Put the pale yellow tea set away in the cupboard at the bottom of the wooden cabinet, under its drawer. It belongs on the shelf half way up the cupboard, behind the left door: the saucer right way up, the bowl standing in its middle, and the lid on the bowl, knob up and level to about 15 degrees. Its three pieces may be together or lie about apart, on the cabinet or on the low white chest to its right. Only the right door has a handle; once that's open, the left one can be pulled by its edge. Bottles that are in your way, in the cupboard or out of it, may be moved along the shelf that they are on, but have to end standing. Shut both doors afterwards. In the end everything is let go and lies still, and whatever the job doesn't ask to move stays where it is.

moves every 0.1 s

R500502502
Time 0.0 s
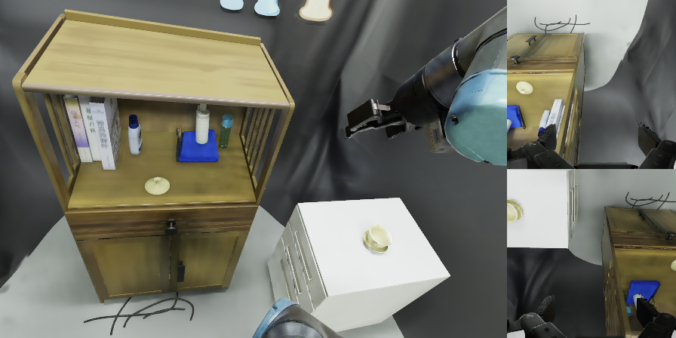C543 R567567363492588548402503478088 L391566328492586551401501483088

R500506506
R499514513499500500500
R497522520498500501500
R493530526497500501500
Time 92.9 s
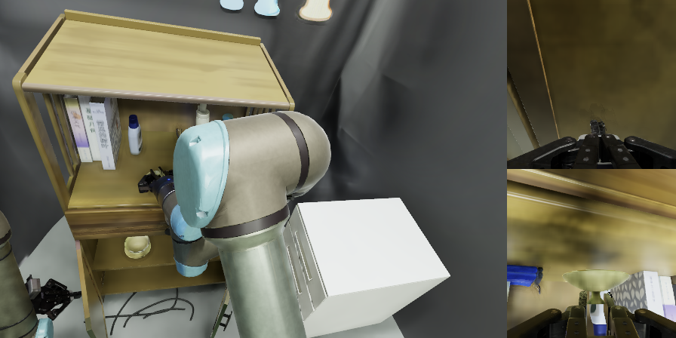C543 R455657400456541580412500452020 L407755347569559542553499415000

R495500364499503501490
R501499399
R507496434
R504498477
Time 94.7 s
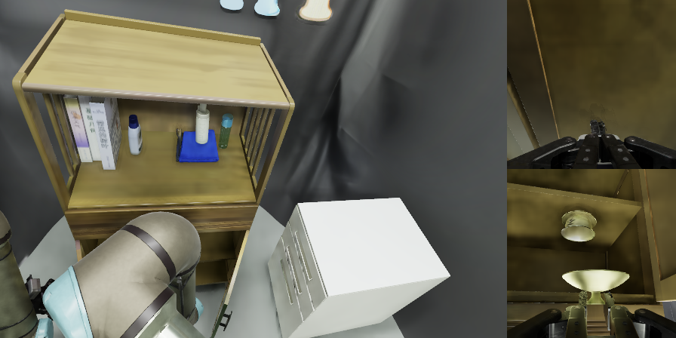C543 R442710357469542585406501465020 L407755347569559542553499415000

R500506497
hold
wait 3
R498505505
R493515518
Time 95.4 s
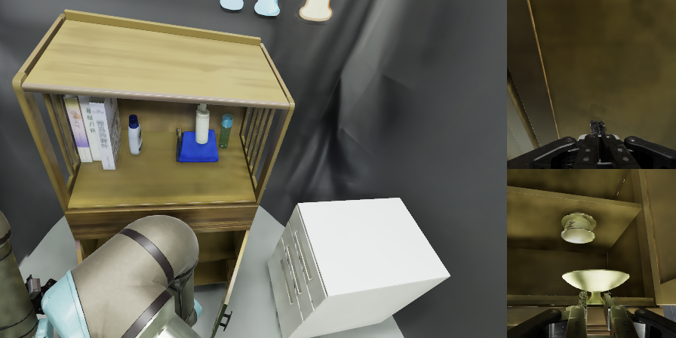C543 R441712358469541586406501465020 L407755347569559542553499415000

R486530537500501500490
R482543555500502500490
R483551566501503501490
R487553572501503501490
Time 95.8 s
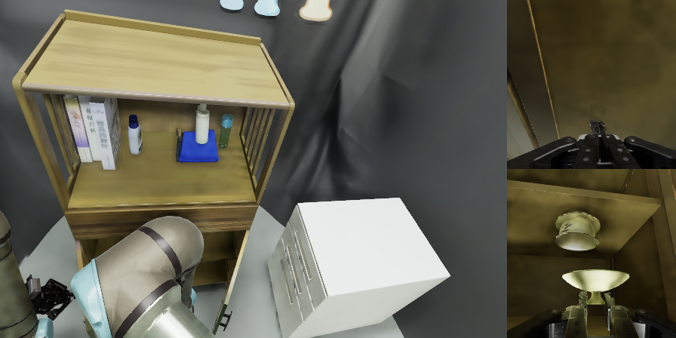C543 R436727377471541587405501468020 L407755347569559542553499415000

R492551571501503501490
R497544564501503500490
R501535551
R503522532500502500490
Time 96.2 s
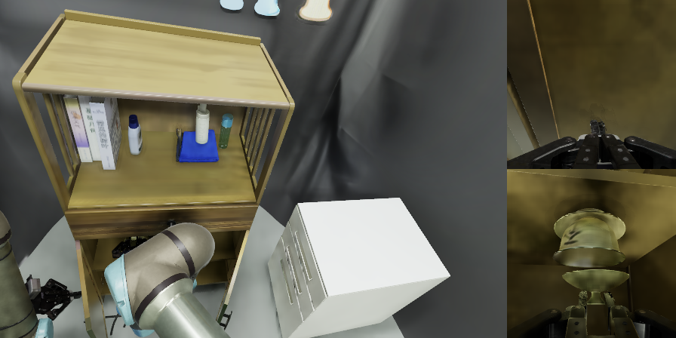C543 R436741399473539588404501471020 L407755347569559542553499415000

R502511515
R501503503
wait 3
R501502500
R501503500
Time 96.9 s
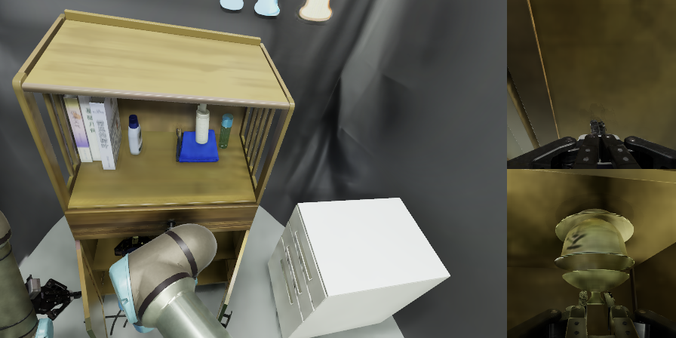C543 R436743401474540588404501472021 L407755347569559542553499415000

R501503500
R500503501
R500503501
R500503501
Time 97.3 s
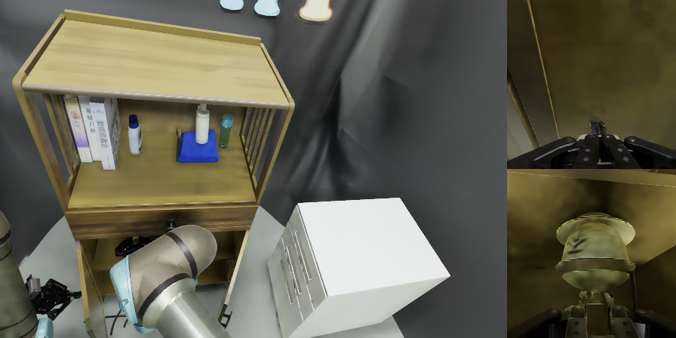C543 R436744401474540588404500472021 L407755347569559542553499415000

R500503500
R500503500
R500503500
R500503500
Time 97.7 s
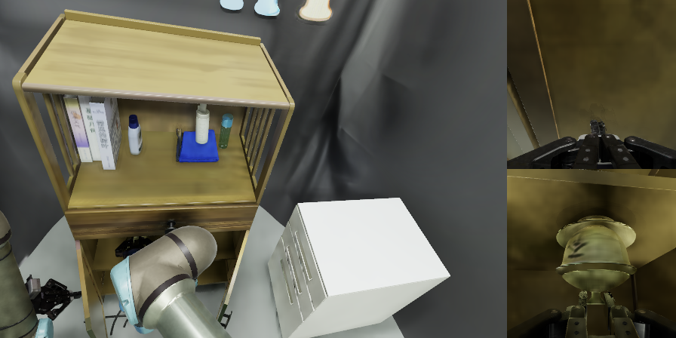C543 R436745401474540588404501472020 L407755347569559542553499415000

R500502500
R500503500
R500503500
R500503500
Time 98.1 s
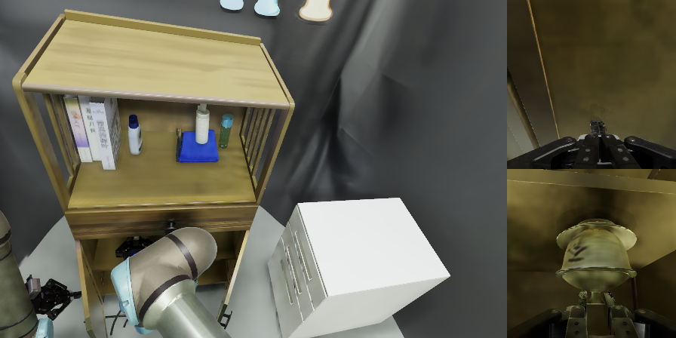C543 R436746401474540588404501472020 L407755347569559542553499415000

R500503501
R499503501
R499503500
R499503500
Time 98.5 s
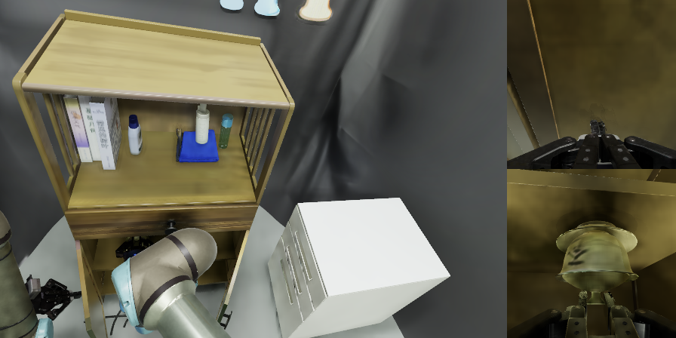C543 R436747401474540588404500472020 L407755347569559542553499415000

R500503499
R499503500
R500500500
hold
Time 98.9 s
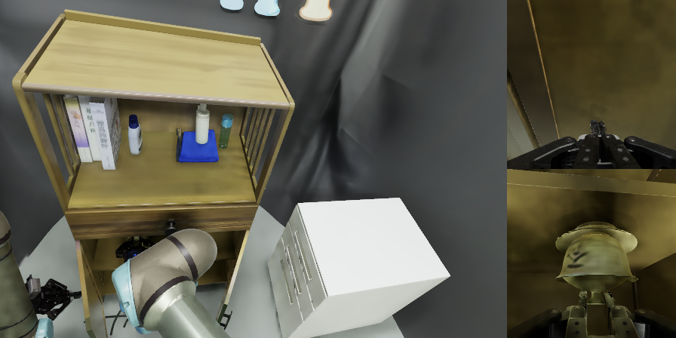C543 R436747401474539588404500472020 L407755347569559542553499415000

R501499499
R500498500
R499497500
R498497501
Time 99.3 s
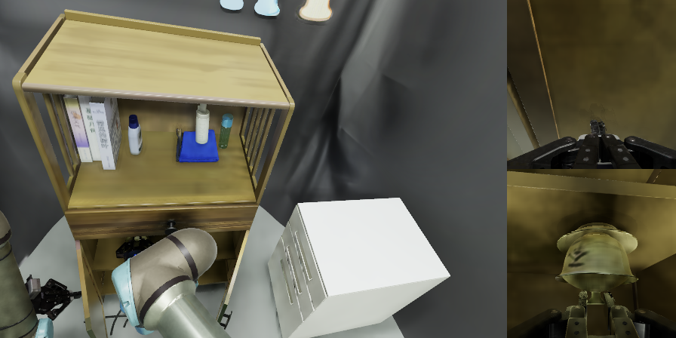C543 R437747401474540588404501472020 L407755347569559542553499415000

R498497501
R499498500
R499498500
hold
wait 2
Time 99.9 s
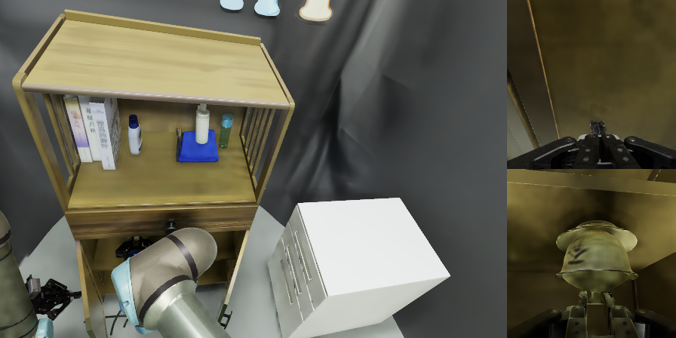C543 R436747401474540588404501472020 L407755347569559542553499415000

R500500500500500500525
R500500500500500500525
R500500500500500500525
R500500500500500500516
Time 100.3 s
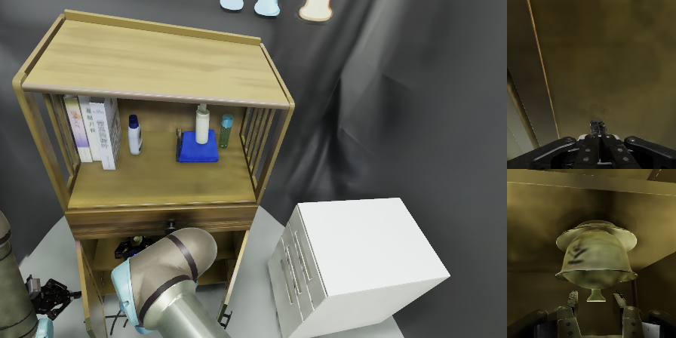C543 R436747401474540588404501472043 L407755347569559542553499415000

hold
hold
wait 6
R502495493
R505490486
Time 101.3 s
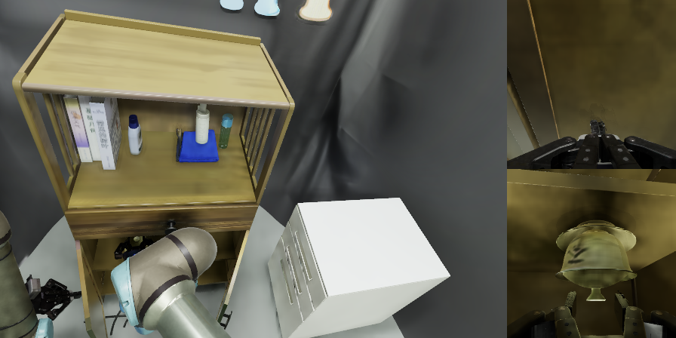C543 R437746400474540588404501472045 L407755347569559542553499415000

R508484477
R509482475
R510475463500500500460
R511469454499500500460
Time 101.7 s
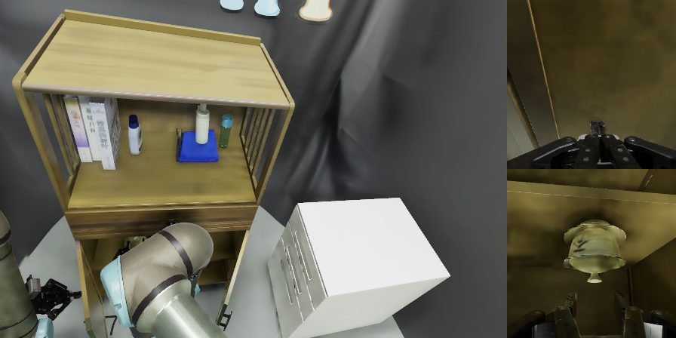C543 R439738389474540588404501472037 L407755347569559542553499415000

R507465445497500499460
R503465445495500499472
R505462449494498498488
R512459453493495497495
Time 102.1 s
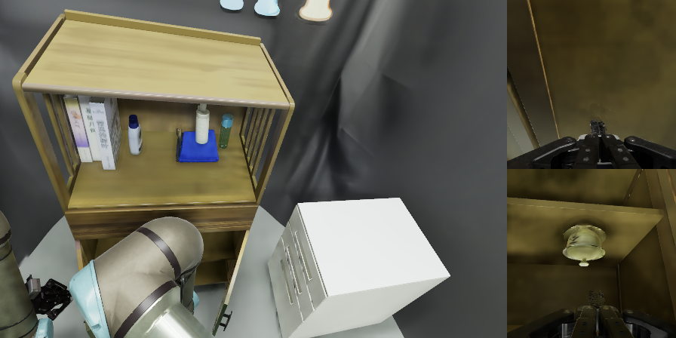C543 R441725370473546585405500470001 L407755347569559542553499415000

R526456467493489495500
R536455478492485495500
R546456493492482495500
R548457497492482495500
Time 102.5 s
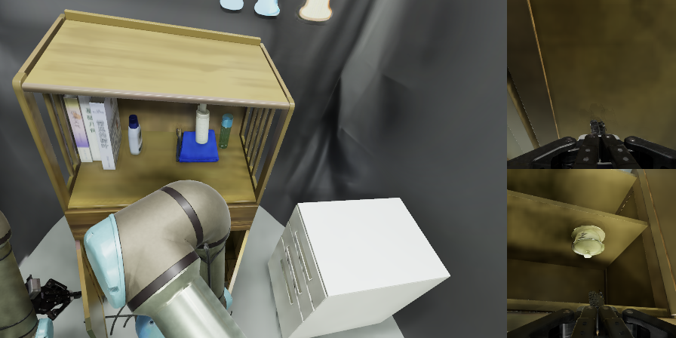C543 R454709361461556574412502452000 L407755347569559542553499415000

R550458500493481494500
R550458500493481494500
R550457500492480495500
R550458500492481495500
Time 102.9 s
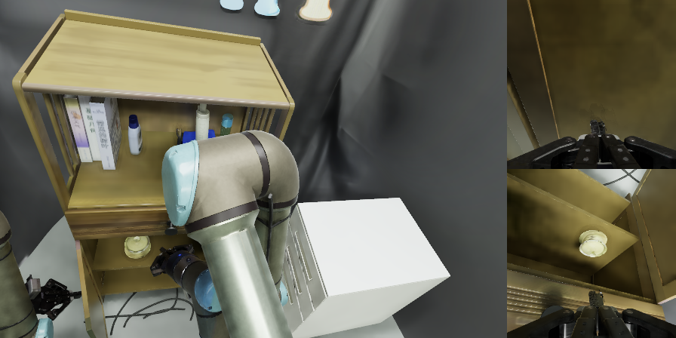C543 R472693361449565556427502432000 L407755347569559542553499415000

R544463500493483495500
R537469500495486496500
R520483500497492498500
R509493500499497499500
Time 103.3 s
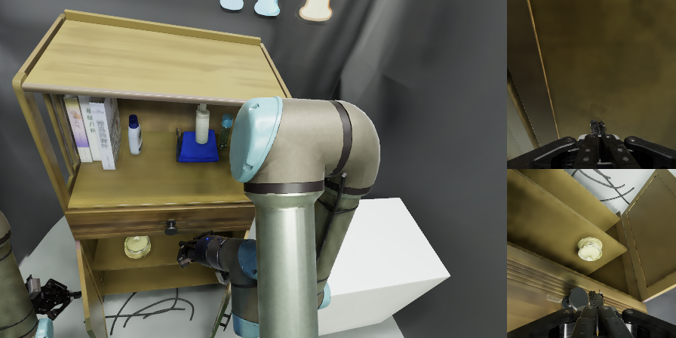C543 R483683360444570544438500422000 L407755347569559542553499415000

hold
hold
hold
hold
R505504505498502500500
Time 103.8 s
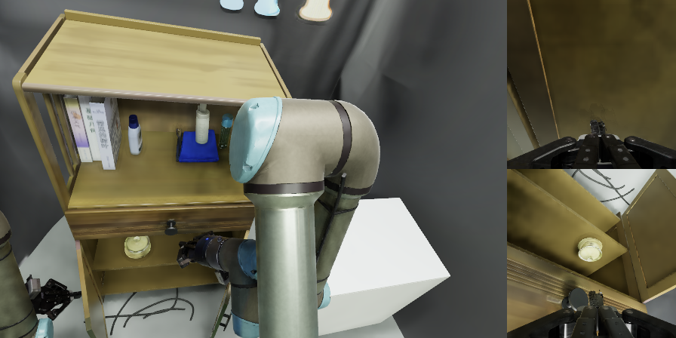C543 R483684360445571544438500422000 L407755347569559542553499415000

R521512518493506500500
R544522536487512501500
R566529548482518504500
R581532551478522507500
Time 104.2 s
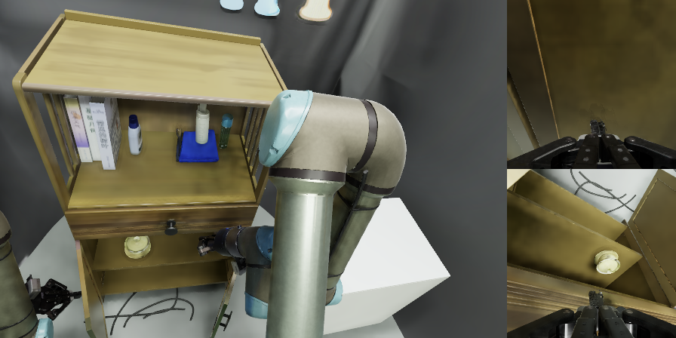C543 R500692372449576540426486434000 L407755347569559542553499415000

R590531546477524509500
R592526539478524511500
R585519530482523512500
R569512520486519512500
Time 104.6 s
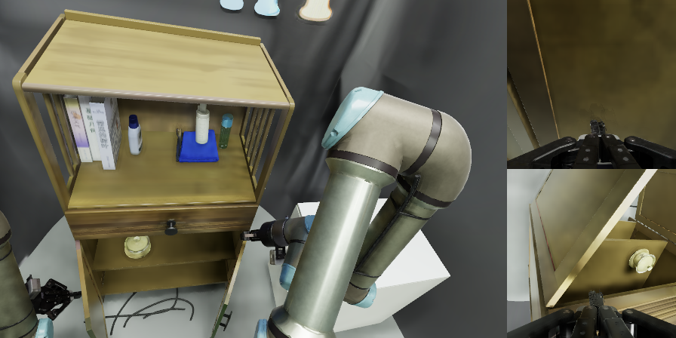C543 R532701384449578535415460465000 L407755347569559542553499415000

R545507511491513508500
R520503505496506504500
R505500502
hold
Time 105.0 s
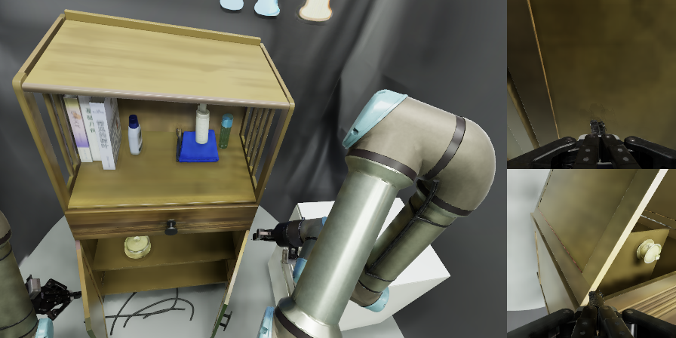C543 R541702386447577535415454474000 L407755347569559542553499415000

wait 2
R501507499499501501500
R502525498494503503500
R503551496487506506500
R502573491481509508500
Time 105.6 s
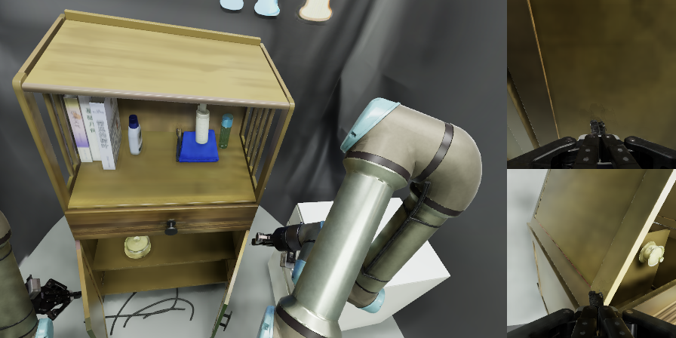C543 R541713385445578530417448482000 L407755347569559542553499415000

R500587483478511509500
R496592475477511509500
R494587470478510508500
R493571471482508506500
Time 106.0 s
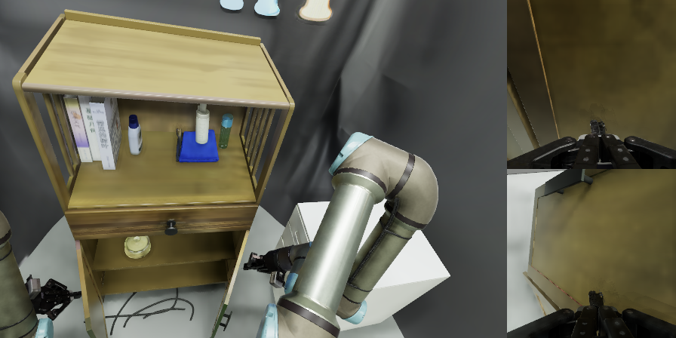C543 R540744377439577517423437509000 L407755347569559542553499415000

R494546478488506504500
R497521489494503502500
R499506497
hold
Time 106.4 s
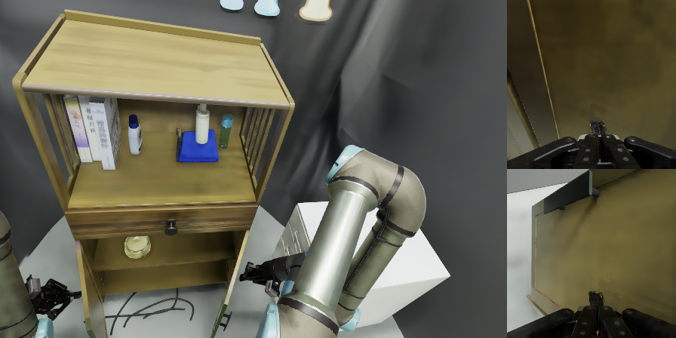C543 R538752373437577513425436517000 L407755347569559542553499415000

hold
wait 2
R497498500500502501500 L503497501500498500500
R494496499501504501500 L506495502500495500500
R489491499501508502500 L511491503500491500500
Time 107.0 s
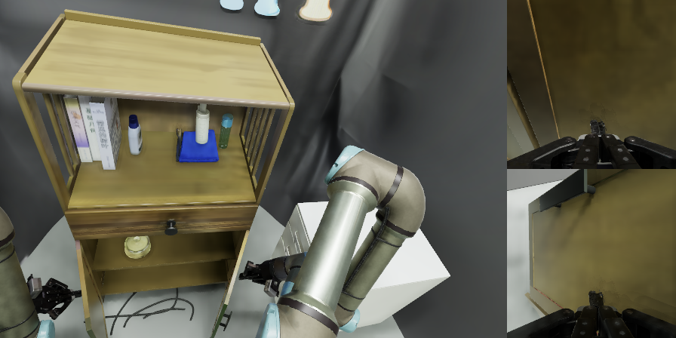C543 R537751373437576516426435519000 L408754348567559545556499417000

R486489498500510503500 L513489503499489500500
R483486499500513504500 L516485506499486500500
R481485500501514504500 L517484508499484500500
R480484501501515503500 L518483510500483499500
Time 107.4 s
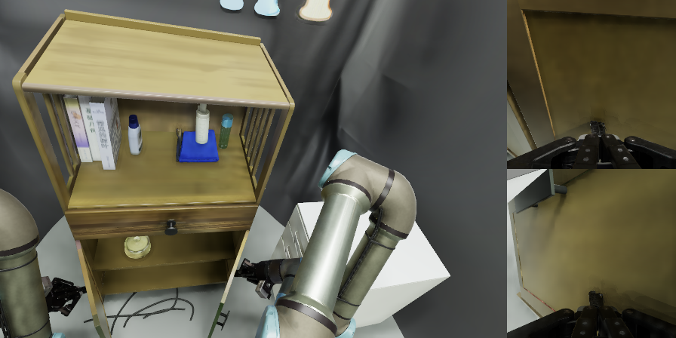C543 R532746374438573527433432529000 L414748350558559556570499428000

R479484502501515504500 L517483510500484499500
R481485504501516504500 L516483512500484500500
R481485505502515504500 L515484513500484500500
R482484506502515503500 L514483514500484500500
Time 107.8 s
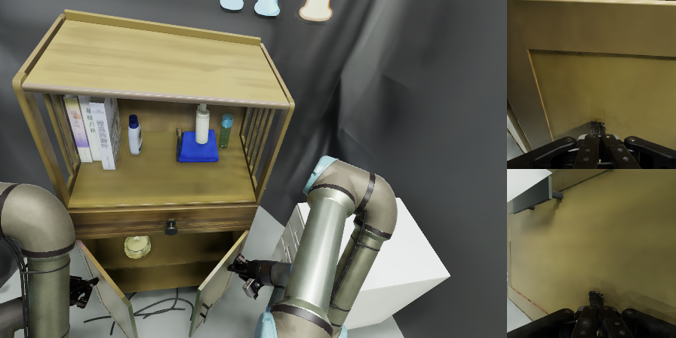C543 R525740377441570541442428539000 L419742355546559567583499444000

R482484507502515503500 L513483514500484500500
R484484508502515503500 L512483516499484500500
R485485510502515503500 L511481519500483500500
R486485511502515503500 L508481519500483500500
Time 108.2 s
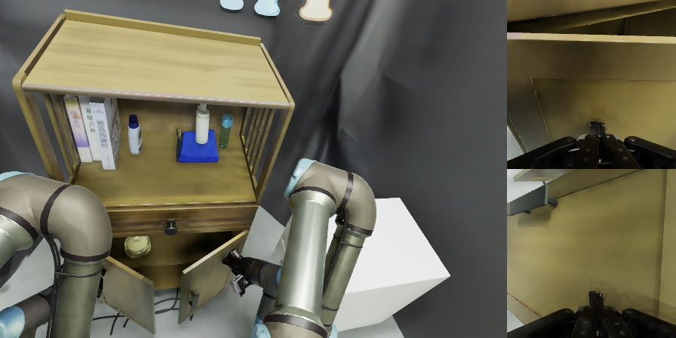C543 R519734380448567554453425547000 L424736360531559574593499462000

R486485512502515503500 L507481519501484500500
R488484513503515503500 L506481519501484500500
R489484514503515502500 L505481520501484500500
R491484514503514502500 L504482518500485500500
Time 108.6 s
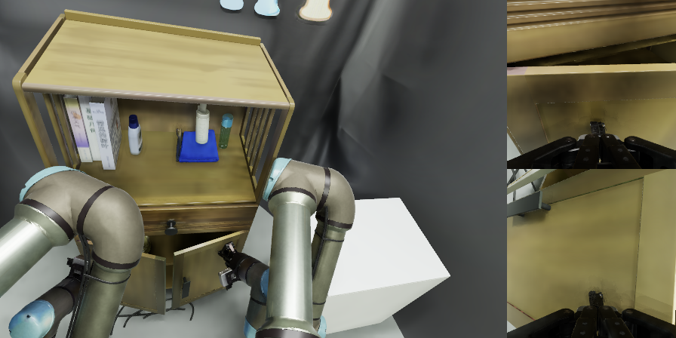C543 R515729385457563565465422553000 L426729367515559580598499482000

R492486513503513502500 L502484517500486500500
R494488512503511502500 L501487514500488500500
R495489511502509501500 L500488513500490500500
R497493507501505501500 L500493509500494499500
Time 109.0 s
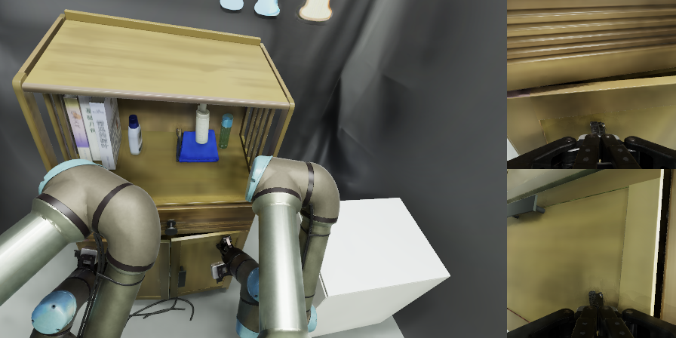C543 R513725389465560572474420554000 L426725372504559581600499496000

R498496504 L500495505500497499500
R499499502501501500500 L500499503
R499500502 L500498503
R500499502 L500498503500499500500
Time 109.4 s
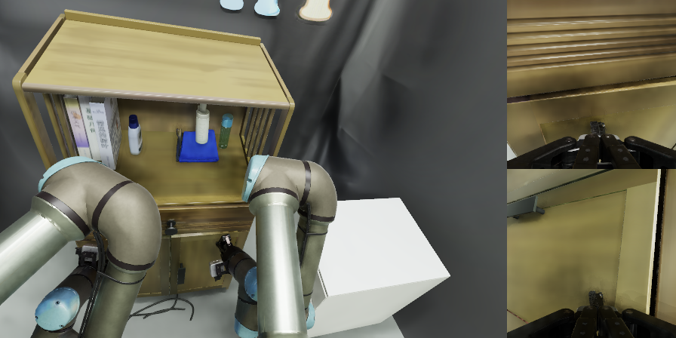C543 R513724390466560573475420554000 L426724373503559581600498498000

L500498502
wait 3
R500500500
R499500501 L500500501
L500500502
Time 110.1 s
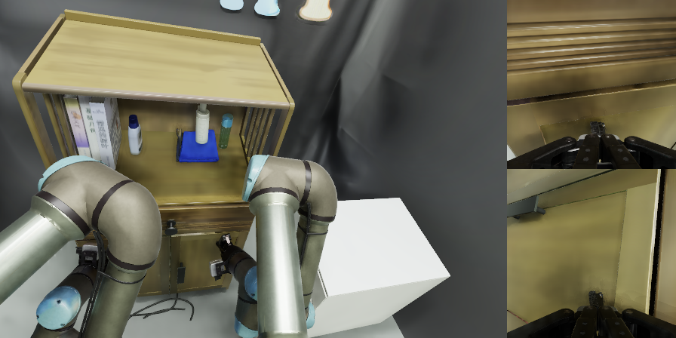C543 R513724390466560573475420554000 L426724373502559581600498499000

R499500502 L500500502
R499500502 L500500502
R499500502
L499500502
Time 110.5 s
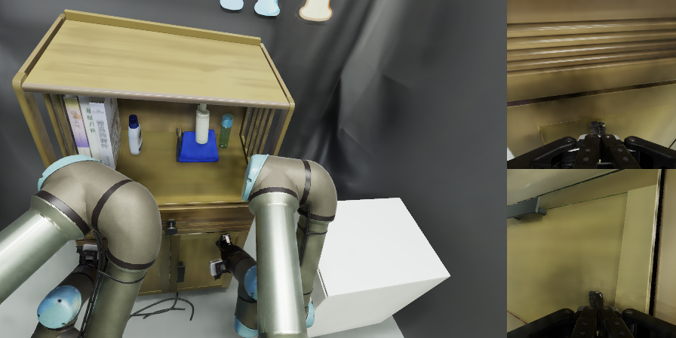C543 R513724391466560573475420554000 L426724374502559581600498499000

R500500502 L499500502
R500500500 L500500500
hold
L499501501
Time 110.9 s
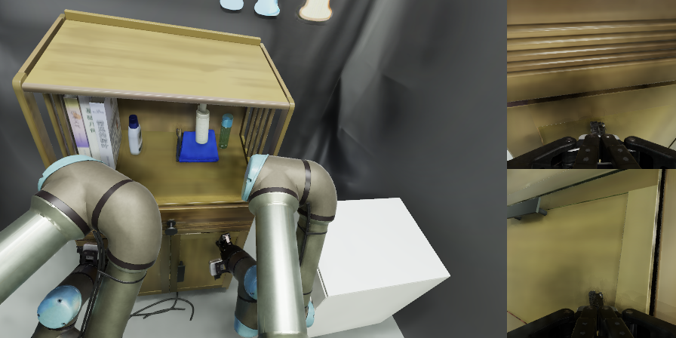C543 R513724391466560573475420554000 L427724374502559581600498499000

hold
R500500498
hold
R504494491 L499495492
R508489484 L499489484
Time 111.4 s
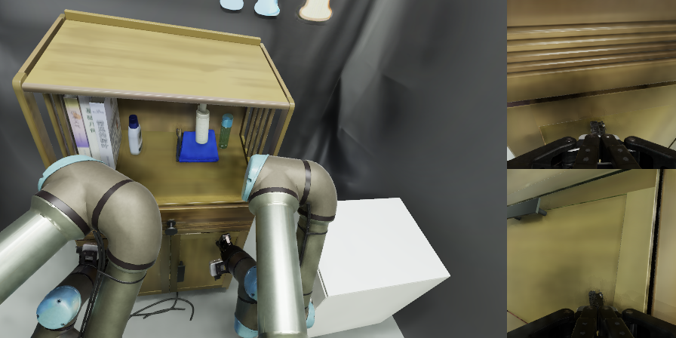C543 R513723389466560573475420554000 L426723373502559581600498499000

R512481475 L500482473
R514477473 L501478469
R514478473500500500540 L501478470500500500540
R513480476500500500540 L501481473499500500540
